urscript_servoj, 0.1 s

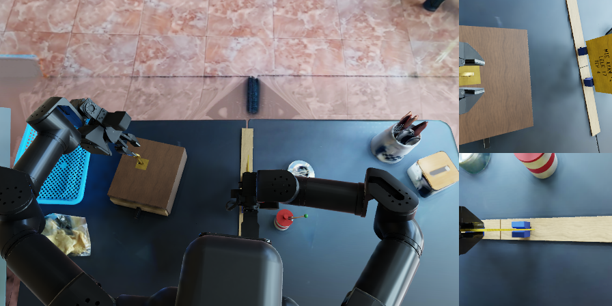R joints -73 -34 101 -111 35 -8 73, 373 -42 154, 21 2 -98, -5 100 1, 2. L joints -79 57 -101 -62 32 -17 -79, 485 336 216, -14 -51 -85, -97 25 1, 25. Camera 40 -1 1257, 40 2 -92, 8 -100 1
servoj([-1.2686, -0.5954, 1.7620, -1.9449, 0.6055, -0.1424, 1.2750]) # right
rq_move(250) # right
servoj([-1.3802, 0.9978, -1.7545, -1.0903, 0.5547, -0.2952, -1.3717]) # left
rq_move(193) # left

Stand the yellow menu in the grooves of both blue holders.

servoj([-1.2619, -0.5919, 1.7674, -1.9385, 0.6122, -0.1404, 1.2699]) # right
rq_move(255) # right
